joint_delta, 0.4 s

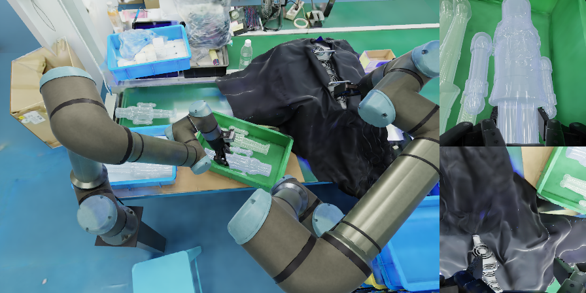R joints 46 -126 111 -94 -71 -40, 375 -440 406, 45 3 -89, 0 100 3, 88. L joints 32 -71 124 -157 -115 -139, 296 -54 43, -25 -40 -88, -96 25 16, 49. Camera -165 -13 1011, 48 0 -88, 3 -100 2

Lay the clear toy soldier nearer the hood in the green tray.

L500504501497499501465
